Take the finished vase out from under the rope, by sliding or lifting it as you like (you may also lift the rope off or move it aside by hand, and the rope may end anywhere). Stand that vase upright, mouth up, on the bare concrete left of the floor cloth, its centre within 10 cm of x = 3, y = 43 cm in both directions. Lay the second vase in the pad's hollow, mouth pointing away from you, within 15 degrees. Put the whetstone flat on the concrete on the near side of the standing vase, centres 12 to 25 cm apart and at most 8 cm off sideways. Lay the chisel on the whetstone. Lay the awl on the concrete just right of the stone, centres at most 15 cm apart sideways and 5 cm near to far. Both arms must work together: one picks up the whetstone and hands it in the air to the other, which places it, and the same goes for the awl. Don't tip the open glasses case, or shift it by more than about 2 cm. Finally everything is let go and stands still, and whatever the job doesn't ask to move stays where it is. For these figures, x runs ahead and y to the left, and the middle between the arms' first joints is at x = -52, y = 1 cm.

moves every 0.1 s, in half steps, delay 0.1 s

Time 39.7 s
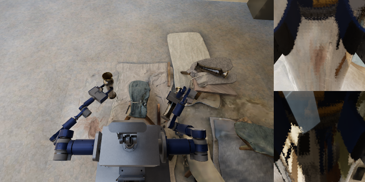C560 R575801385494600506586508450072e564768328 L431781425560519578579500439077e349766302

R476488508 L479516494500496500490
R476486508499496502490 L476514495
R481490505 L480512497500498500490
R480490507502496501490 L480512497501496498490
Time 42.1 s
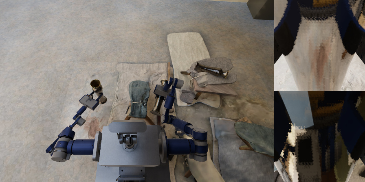C560 R546786394489599506594512468072e551755336 L403798419547516587588499452077e348768284

R479492505502496501490 L484514496500496500490
R476494508 L481518493501494498490
R474496507499496502490 L480520490501494498490
R474496507499494502490 L481520493
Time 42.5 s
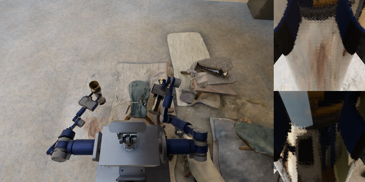C560 R541785395489599506595513470072e549753336 L400802418544515588589499455077e349769282

R474494507 L481518493500496500490e499500491
R474494507502496501490 L479518492500494500490
R481496505 L485514494
R481500505500498500490 L488514493500496500490
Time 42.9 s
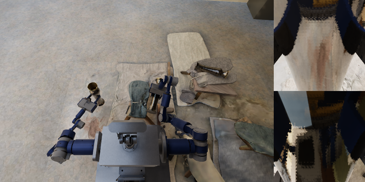C560 R536784397488599506596513474072e546751337 L396806416542515589591499458077e351770279

R474502507499496502490 L484518492500494500490
R472502506 L482522491
R472504506502496501490 L482520491500494500490
R472504506 L482520491500494500490
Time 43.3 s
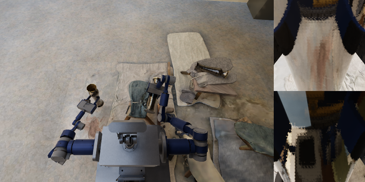C560 R531785398487599506596514476072e544749337 L393809415538515591592500461077e353771277

R473502504500496500490 L483522489498494499490
R480502503 L486516492
R479504505501498503490 L488516493501496498490
R474504505501496503490 L486518492
